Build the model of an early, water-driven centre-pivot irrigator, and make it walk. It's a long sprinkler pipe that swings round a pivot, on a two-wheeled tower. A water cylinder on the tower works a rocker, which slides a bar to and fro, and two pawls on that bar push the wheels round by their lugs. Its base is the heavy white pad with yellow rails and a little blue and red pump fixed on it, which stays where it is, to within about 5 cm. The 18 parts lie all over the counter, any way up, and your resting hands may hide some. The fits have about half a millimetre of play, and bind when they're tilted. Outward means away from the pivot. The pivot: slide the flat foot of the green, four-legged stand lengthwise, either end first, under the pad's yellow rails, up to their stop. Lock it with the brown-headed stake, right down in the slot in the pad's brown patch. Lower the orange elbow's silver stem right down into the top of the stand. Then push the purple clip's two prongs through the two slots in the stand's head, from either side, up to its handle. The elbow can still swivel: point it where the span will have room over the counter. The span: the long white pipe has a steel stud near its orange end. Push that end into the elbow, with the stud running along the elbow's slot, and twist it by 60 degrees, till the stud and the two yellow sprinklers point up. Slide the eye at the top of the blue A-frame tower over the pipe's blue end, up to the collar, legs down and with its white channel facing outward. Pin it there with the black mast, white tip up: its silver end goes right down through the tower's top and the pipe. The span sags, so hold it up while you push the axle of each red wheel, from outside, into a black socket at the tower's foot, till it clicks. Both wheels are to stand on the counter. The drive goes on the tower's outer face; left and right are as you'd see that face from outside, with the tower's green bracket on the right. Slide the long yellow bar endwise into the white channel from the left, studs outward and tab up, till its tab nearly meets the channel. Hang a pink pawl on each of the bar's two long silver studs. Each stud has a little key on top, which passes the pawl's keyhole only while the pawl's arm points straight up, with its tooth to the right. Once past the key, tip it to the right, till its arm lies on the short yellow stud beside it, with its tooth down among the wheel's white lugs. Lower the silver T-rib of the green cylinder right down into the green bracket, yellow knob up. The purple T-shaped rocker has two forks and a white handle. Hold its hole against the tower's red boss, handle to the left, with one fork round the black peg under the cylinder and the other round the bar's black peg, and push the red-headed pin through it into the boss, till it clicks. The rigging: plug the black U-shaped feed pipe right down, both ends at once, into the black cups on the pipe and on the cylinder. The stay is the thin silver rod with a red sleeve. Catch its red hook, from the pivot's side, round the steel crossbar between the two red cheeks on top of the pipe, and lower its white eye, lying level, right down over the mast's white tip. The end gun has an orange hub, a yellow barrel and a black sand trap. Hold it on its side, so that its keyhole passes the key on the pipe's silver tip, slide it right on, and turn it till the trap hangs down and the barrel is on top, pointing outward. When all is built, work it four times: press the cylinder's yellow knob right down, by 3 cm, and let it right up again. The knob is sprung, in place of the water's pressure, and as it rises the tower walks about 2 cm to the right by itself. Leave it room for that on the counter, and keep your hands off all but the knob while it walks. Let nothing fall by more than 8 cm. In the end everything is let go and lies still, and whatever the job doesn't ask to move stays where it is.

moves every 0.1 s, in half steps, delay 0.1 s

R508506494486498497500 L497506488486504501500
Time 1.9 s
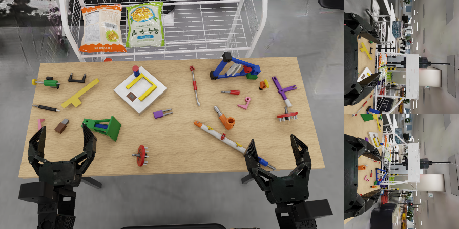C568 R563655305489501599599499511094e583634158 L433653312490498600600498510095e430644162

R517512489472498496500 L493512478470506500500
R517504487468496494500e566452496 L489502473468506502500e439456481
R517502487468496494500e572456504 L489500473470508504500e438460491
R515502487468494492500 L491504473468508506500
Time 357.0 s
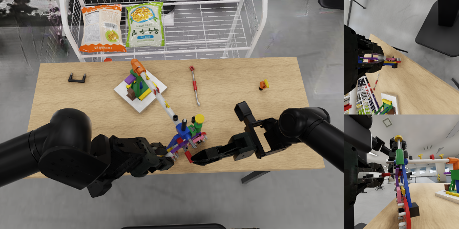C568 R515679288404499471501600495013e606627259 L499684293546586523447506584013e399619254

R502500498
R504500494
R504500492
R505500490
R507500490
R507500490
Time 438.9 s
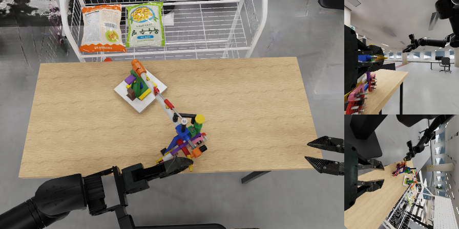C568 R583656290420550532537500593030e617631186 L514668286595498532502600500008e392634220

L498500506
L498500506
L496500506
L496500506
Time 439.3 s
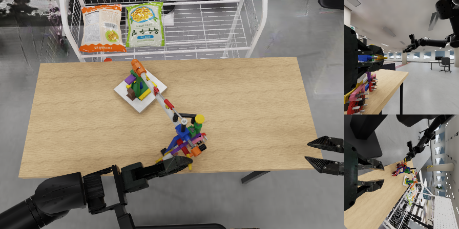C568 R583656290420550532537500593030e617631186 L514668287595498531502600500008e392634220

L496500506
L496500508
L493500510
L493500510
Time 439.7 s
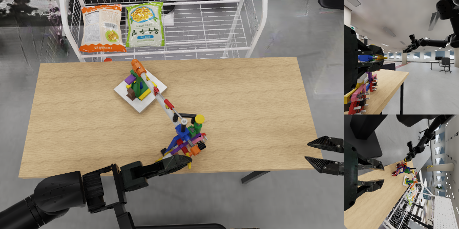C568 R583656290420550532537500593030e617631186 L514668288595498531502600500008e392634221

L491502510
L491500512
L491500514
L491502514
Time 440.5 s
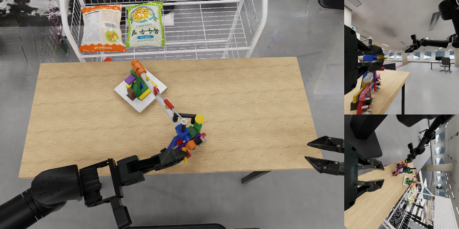C568 R583656290420550532537500593030e617631186 L511668291595498531502600500008e391633222

L496502508
L496500508
L496500506
L498502504
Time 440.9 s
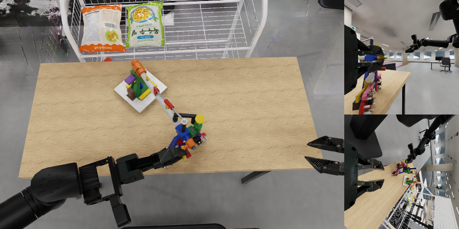C568 R583656290420550532537500593030e617631186 L511668292595498531502600500008e391633223

L498502502
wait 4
L498498502491500514493
L498494502482500527493
L498492500482500533493
L500492500482500533493
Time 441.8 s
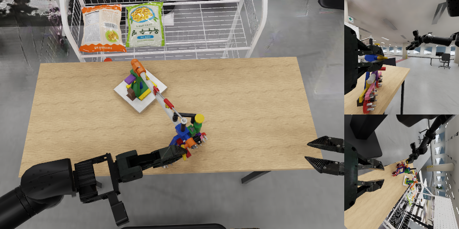C568 R583656290420550532537500593030e617631186 L511667293594512531490599491008e389629223

L500492500480500533493
L500492502480500533493
L502492502480502533493
L502492502480502533493
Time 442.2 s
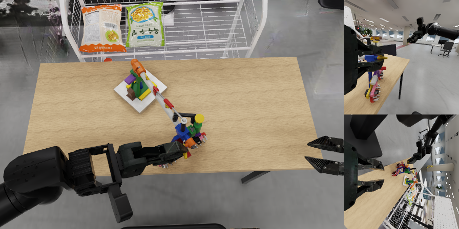C568 R583656290420550532537500593030e617631186 L511665293588539527467591476008e387625226

L504492504482500533493
L504492504482500533493
L504492504480500531493
L506494504480500531493
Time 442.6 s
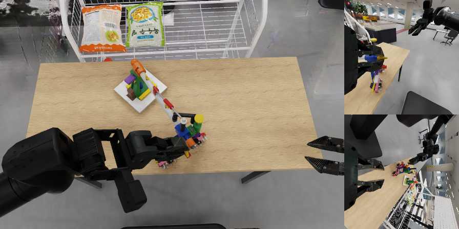C568 R583656290420550532537500593030e617631186 L511664293575563518446575463008e391626235

L506494504480500533493
L506494504480500533493
L508496506480500531493
L508496506480500531493
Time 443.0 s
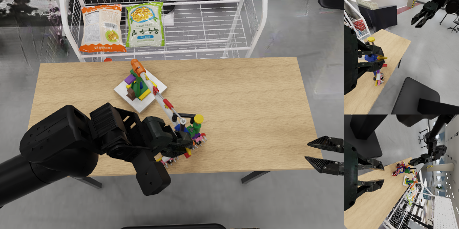C568 R583656290420550532537500593030e617631186 L512663294558581507430554453008e401628249

L508496506480500531493
L508498508480500531493
L508498508480500533493
L508498508478500533493
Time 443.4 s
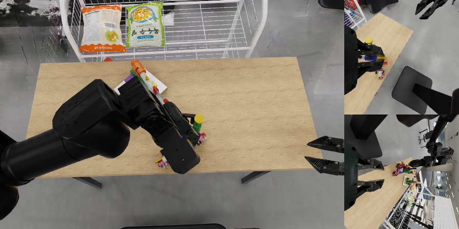C568 R583656290420550532537500593030e617631186 L514662295537593493420528447008e415625263

L508500508478500533493e560436565
L508500508480498533493e559426561
L499502510491498522493
L500502504
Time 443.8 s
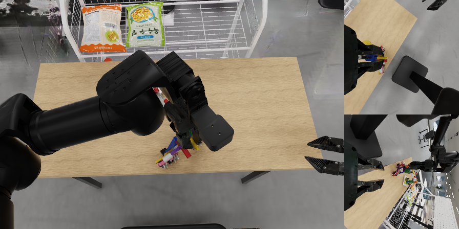C568 R583656290420550532537500593030e617631186 L515662296516596479417502444008e427616275

hold
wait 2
L498502500500500500514
L498502500500500500511
L498500500500500500509
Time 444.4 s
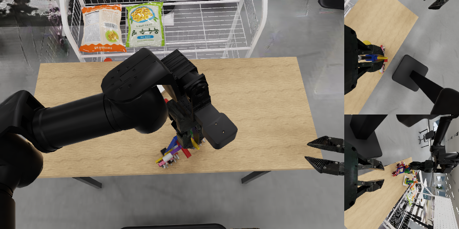C568 R583656290420550532537500593030e617631186 L515662296515597479417501444013e429614276

L500500500
hold
hold
hold
R471490508504488506470 L498490504
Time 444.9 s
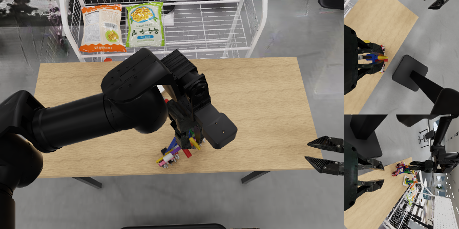C568 R583656290420550532537500593030e617631187 L515662296515597479417501444018e429614276

R445480517509478513470 L496478506
R455482516509484511479 L498478506e489462511
R455484514509484511500 L496470508e485450513
R441478517511478511500 L487460513500498500500
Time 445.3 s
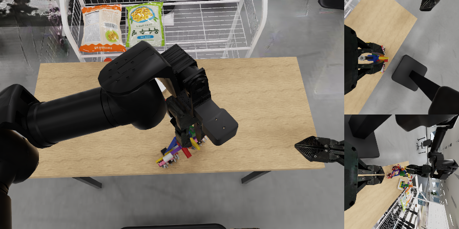C568 R575653293413543525526497596000e618632192 L515658296515596478417501444018e428610277

R447480515510480509500e514498541 L493464510
R451480515508480498500e522486543 L498452508492492494500e486460505
R447482517509480490500 L500434506485486487500e482452505
R447480515509480488500 L497434514487484489500
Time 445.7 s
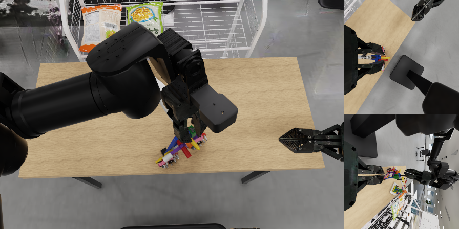C568 R564649296409540514512491599000e621631201 L514648297520594474419501441018e426603278

R443482515507482484500 L496444504485484487500
R437478519509484478500 L494446494483482485500
R447480513509486482500 L492458494487486487500e468470492
R451482511509490482500 L470480506487488487500e455474483
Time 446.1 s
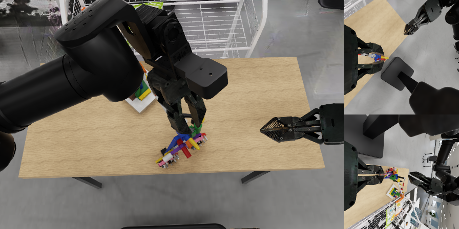C568 R552645300414550506498485599000e626625213 L514637297532588466427500432018e421600277

R449484515507494478500 L441498525487486489500
R445480513509492476500 L432506528483484489500
R445482513509494476500 L437500523485484487500
R445482513509496476500 L435500524487482485500e444500463
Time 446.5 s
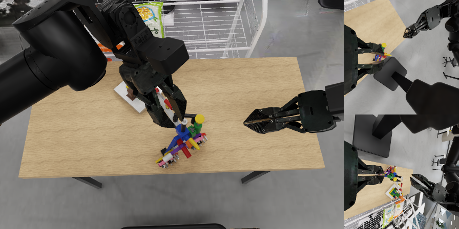C568 R542642303422562506491480598000e629617224 L503635301543581460434499425018e411599272

R445480513509498476500 L435500522489482485500e446496461
R443482515511500477500 L431502524489482487500
R441480515511502477500 L433500520489482485500
R441482511511502479500 L433498520489480485500
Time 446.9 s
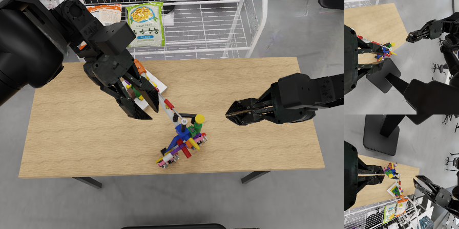C568 R532639307435575511488476596000e626614240 L489635306557572460444498417018e401600264

R445496511511502479500 L433498518489482485500
R449514509509504478500 L433500516489482485500
R454520507509504478500 L433500518489480485500
R472530500509502482500 L431504518491480485500
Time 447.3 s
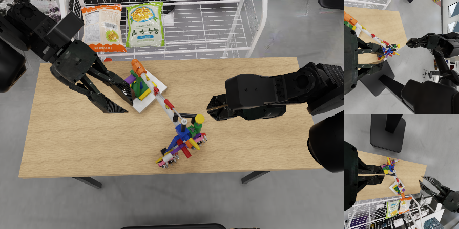C568 R522640310448583519488471595000e617613256 L475634309569562463455496411018e393602256

R490540497505500488500 L431508516493480488500
R498546496503500490500 L431510514495480488500e472496462
R498524498502500494500 L433512516497478486500e474496462
R498506496 L431520516495476488500
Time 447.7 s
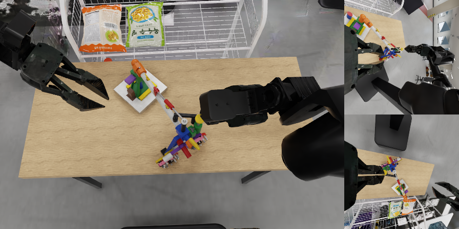C568 R520648310456587522487469594000e614612261 L461635313580552471468496405018e388602248

R498496502 L433520514495478488500
L433518516497478488500
L431520516497476488500
L431522514497476488500
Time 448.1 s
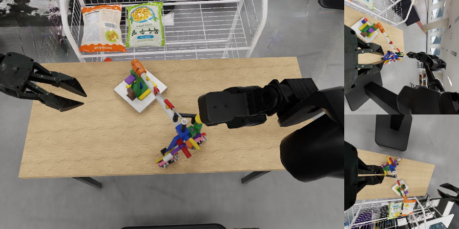C568 R520648310456587523486469594000e614612261 L447639316589543484484496401018e384603241

L433522514499476490500
L433522516501476490500
L431522516501478490500
L431524514501476490500
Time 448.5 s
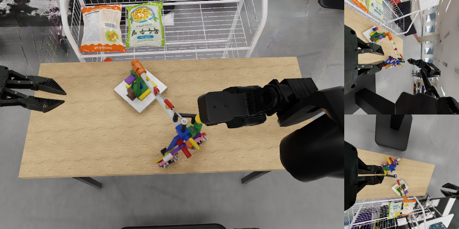C568 R520648310456587523486468594000e614612261 L434643319593535499500496400018e382605236

L431522514502474492500
L431524514504476494500
L433522514504476494500
L439522513504478494500
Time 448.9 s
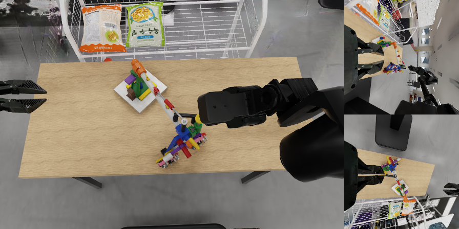C568 R520648310456587523486468594000e614612261 L420647322594529516517498402018e381607233

L447518509504482494500
L459514510502484494500
L480510505500492498500
L484506503502494498500
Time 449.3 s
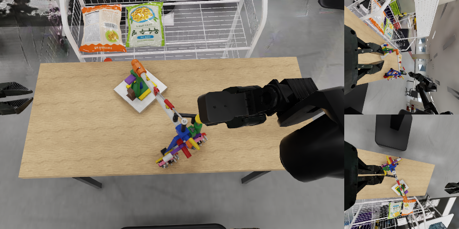C568 R520648310456587523486468594000e614612261 L410650324592526528530499404018e382609232

L482504505502492498500
L480508505500492498500
L484504503502494498500
L486504503502496498500
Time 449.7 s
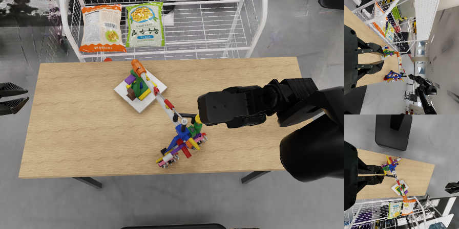C568 R520648310456587523486468594000e614612261 L406652325591524533534499406018e382610231

L488506503500496498500
L488504503502494498500
L488504503502494498500
L492502502
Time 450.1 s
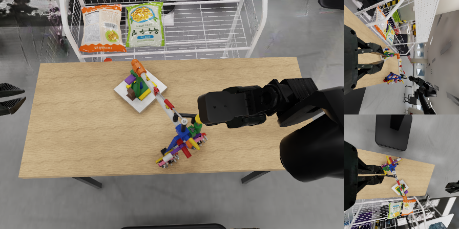C568 R520648310456587523486468594000e614612261 L404652326590523536537500407018e382611231

hold
hold
hold
R500508498
R502516496
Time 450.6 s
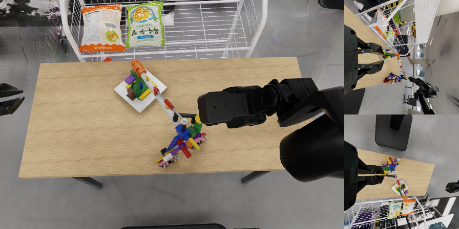C568 R520648310456587523486468594000e614612261 L403653326590522537538500408018e382611231

R502518494
R502518496
R500520498
R500522498
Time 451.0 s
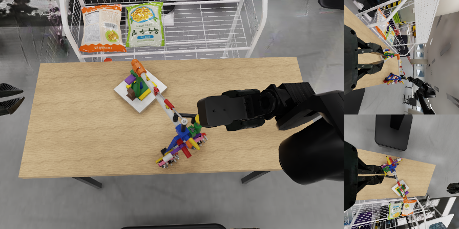C568 R520651310456587523486468594000e614614260 L403653326590522537539500408018e382611231

R502522498
R504530496
R504532494
R504526494
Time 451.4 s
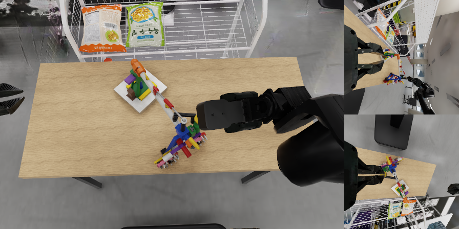C568 R519653310455586524486466593000e615615258 L403653326590522537538500408018e382611231

R504526494
R504530494
R504532494
R506532494
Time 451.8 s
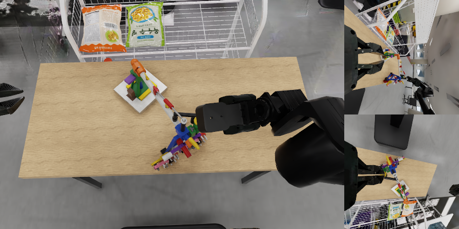C568 R519656310455586524486466593000e615616257 L403653326590522537538500408018e382611231

R506526494
R506524494
R504524494
R504526494
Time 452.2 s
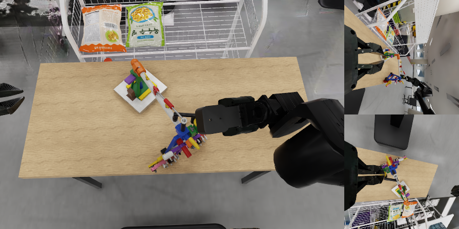C568 R519659310455586524486466593000e615617257 L403653326590522537538500408018e382611231

R504524494
R506520494
R506520492
R500500500500500500500
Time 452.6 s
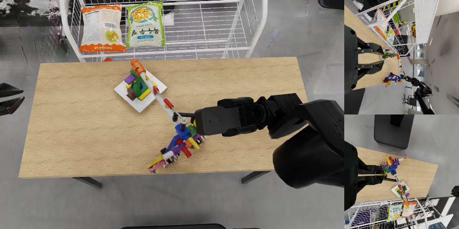C568 R519660311455586525486466593000e615618256 L403653326590522537538500408018e382611231

hold
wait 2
R504480494496502500500
R509456488492502498500
R504440496
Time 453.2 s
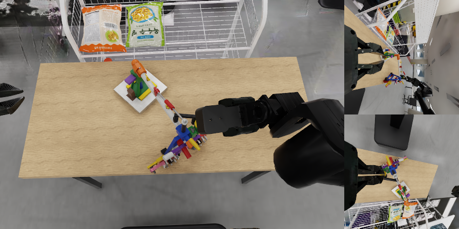C568 R520657309456587523486468594000e615617257 L403653326590522537538500408018e382611231

R500440504
R506464508
R511484511
R516498509
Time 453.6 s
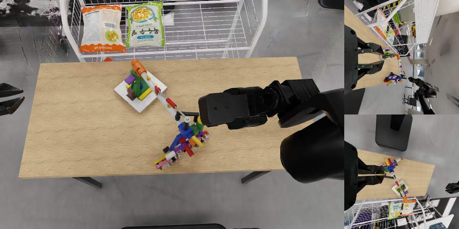C568 R520648310456587522486469594000e614613261 L403653326590522537538500408018e382611231

R510500505
R510504505
R512508507
R514510509
